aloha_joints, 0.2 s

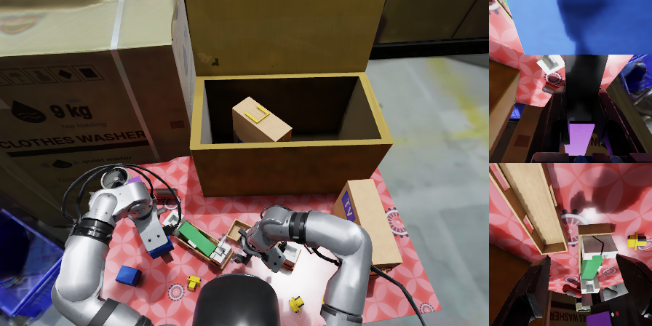R joints -117 -40 101 -7 -48 -45 21, 254 6 112, 16 26 -95, -82 57 2, 70. L joints -134 76 -127 19 -9 -52 -70, 296 242 193, 13 9 -99, -48 88 2, 22. Camera 3 0 899, 55 1 -83, 0 -100 0
[-2.334, 1.334, -2.216, 0.340, -0.151, -0.902, -1.230, 0.28, -2.034, -0.695, 1.768, -0.114, -0.832, -0.788, 0.359, 0.88]

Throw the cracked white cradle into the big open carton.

[-2.322, 1.355, -2.205, 0.404, -0.106, -1.029, -1.189, 0.00, -2.017, -0.630, 1.749, -0.125, -0.805, -0.712, 0.420, 0.89]
